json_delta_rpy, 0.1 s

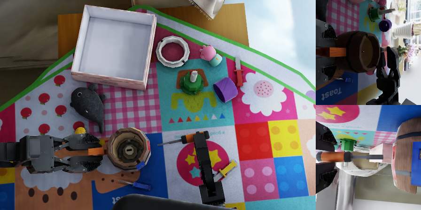R 299 -97 69, 99 10 -8, 7 9 99, 20. L 287 152 67, 1 -88 -47, -100 -2 0, 16. Camera 144 16 1115, 23 -2 -97, -9 -100 0

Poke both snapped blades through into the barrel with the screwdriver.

{"right": {"position": {"x": 12.4, "y": 0.1, "z": 7.9}, "rotation": {"roll": 0.3, "pitch": -0.2, "yaw": 4.1}, "grip": 0.00}, "left": {"grip": 0.00}}
